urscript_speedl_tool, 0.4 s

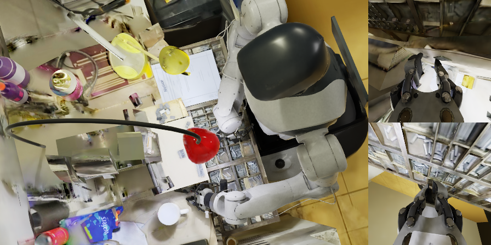R 203 1878 236, 19 96 -21, -44 28 85, 7. L 18 1789 5, -65 73 20, 7 31 -95, 26. Camera 1805, 0 99 16, 100 0 0

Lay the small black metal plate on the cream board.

speedl(in_tool([0.000, 0.000, 0.000, 0.00, 0.00, 0.00]), a=5) # right
rq_move(242) # right
speedl(in_tool([-0.002, 0.007, -0.039, -0.04, 0.05, 0.17]), a=5) # left
rq_move(200) # left
